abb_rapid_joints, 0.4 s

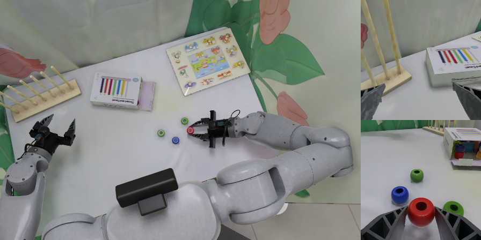R joints -82 -18 23 -91 41 -32 26, 259 -171 44, 33 85 -42, 93 -36 -1, 28. L joints 119 -38 -95 -110 -40 13 -18, 415 257 147, 77 -45 -46, -50 -87 0, 78. Camera 25 -47 1195, 24 -8 -97, -31 -95 0
T_ROB_R: MoveAbsJ [-81.6,-18.3,22.8,-90.9,40.6,-32.3,26.5], vmax, fine, tool0;
T_ROB_R: g_MoveTo 27.6;
T_ROB_L: MoveAbsJ [119.5,-37.7,-95.2,-109.5,-40.2,13.4,-17.9], vmax, fine, tool0;
T_ROB_L: g_MoveTo 78.4;

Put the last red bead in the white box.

T_ROB_R: MoveAbsJ [-72.7,-31.4,28.6,-84.0,40.3,-18.8,31.8], vmax, fine, tool0;
T_ROB_R: g_MoveTo 16.3;
